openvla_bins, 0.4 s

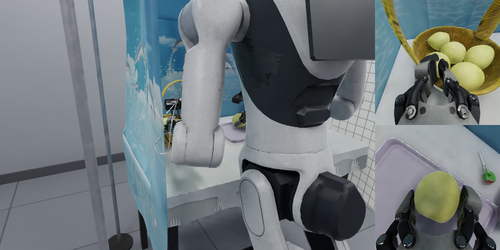R 274 -17 1382, -56 48 67, 53 -41 74, 82. L -69 -4 1136, -31 -19 93, 95 -10 30, 0. Camera 507, 0 -94 -35

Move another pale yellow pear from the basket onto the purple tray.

127 127 128 127 129 128 218 128 128 128 128 128 128 0
